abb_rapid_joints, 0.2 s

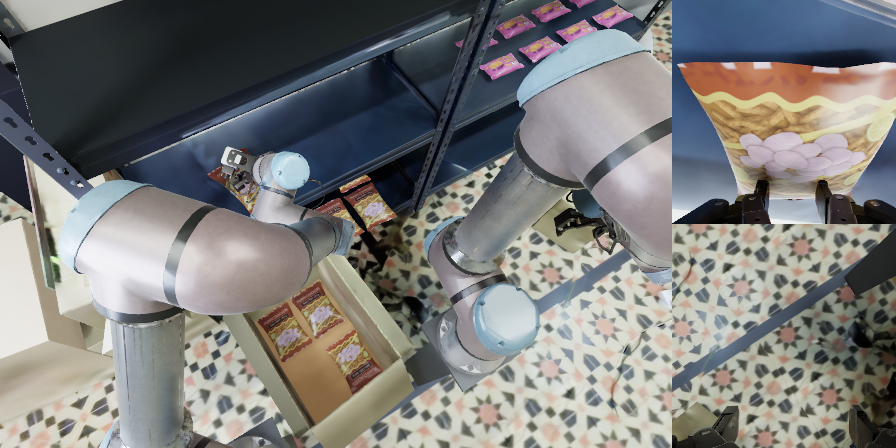R joints -9 -86 138 -142 -90 -65, 76 -660 595, 1 -1 -100, 55 83 0, 87. L joints 42 -53 109 -169 -50 -57, 656 -7 605, 68 21 -70, -30 95 0, 40. Camera 9 74 1481, 39 -22 -89, -49 -87 0
T_ROB_R: MoveAbsJ [-8.8,-86.0,137.7,-141.8,-89.7,-64.8], vmax, fine, tool0;
T_ROB_R: g_MoveTo 87.3;
T_ROB_L: MoveAbsJ [41.9,-52.9,109.4,-168.8,-50.0,-57.0], vmax, fine, tool0;
T_ROB_L: g_MoveTo 40.1;

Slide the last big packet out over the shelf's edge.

T_ROB_R: g_MoveTo 87.1;
T_ROB_L: MoveAbsJ [34.1,-56.8,114.6,-163.5,-47.9,-66.4], vmax, fine, tool0;
T_ROB_L: g_MoveTo 40.5;
